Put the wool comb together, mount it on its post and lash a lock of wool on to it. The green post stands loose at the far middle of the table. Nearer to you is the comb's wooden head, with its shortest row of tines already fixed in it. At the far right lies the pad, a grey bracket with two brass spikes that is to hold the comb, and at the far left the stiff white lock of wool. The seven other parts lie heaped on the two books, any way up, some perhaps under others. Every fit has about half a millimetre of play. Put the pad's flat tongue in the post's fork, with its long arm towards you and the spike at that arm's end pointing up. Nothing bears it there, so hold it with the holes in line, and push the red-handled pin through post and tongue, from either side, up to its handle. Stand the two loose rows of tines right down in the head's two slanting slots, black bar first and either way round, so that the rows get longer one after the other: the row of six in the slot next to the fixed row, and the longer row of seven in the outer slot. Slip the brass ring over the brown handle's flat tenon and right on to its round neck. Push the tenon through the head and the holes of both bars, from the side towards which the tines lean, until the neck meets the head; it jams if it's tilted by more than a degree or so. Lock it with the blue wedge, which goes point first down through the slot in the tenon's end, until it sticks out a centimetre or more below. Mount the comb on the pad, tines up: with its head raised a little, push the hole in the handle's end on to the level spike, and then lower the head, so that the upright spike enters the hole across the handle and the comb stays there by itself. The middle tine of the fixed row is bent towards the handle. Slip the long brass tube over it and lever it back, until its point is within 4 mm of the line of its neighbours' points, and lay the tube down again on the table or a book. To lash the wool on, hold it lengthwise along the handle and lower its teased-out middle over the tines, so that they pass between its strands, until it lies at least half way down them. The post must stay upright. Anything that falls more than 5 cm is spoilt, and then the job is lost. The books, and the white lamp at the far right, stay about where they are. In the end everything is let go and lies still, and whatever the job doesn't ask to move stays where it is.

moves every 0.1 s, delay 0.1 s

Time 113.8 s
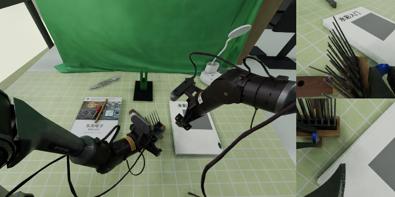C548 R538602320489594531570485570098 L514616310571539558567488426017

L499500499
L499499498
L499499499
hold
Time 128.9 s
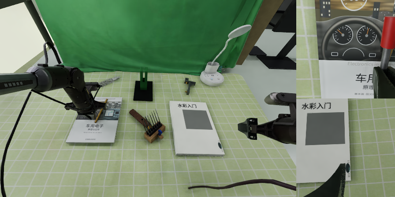C548 R586590300502583556600500496098 L445620325500600507600499510007

L503492493502475499493
L503493493502474499493
L503493492501474500493
L503493492502474500493
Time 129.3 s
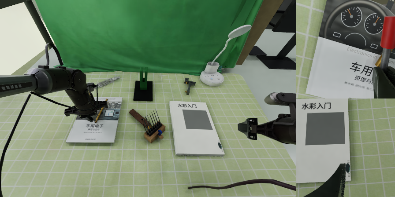C548 R586590300502583556600500496098 L447619323498600506593499537007

L503493493502475500493
L502493492501475499493
L503493492501475499493
L503493492501475499493
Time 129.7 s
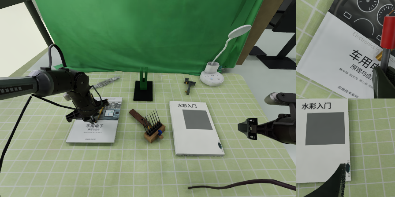C548 R586590300502583556600500496098 L448619321497600505579499561007

L503493491501475500493
L502493491501475500493
L502493491501474500493
L502493491501474500493
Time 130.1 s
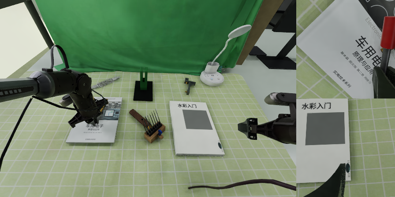C548 R586590300502583556600500496098 L450618318495600504559500580007

L502494491501474500493
L502494491501475499493
L502494491501475499493
L502493491501475500493
